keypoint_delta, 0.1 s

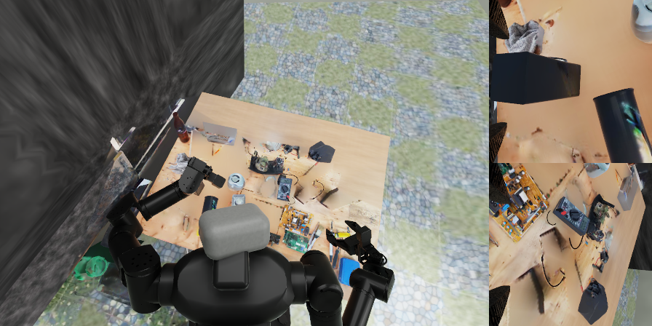R 408 1218 319, -31 58 75, 92 0 38, 92. L -258 1200 542, -28 94 20, -43 7 -90, 92. Camera 1394, 0 89 46, 100 0 0

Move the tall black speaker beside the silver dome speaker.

L499511504498501496502500504
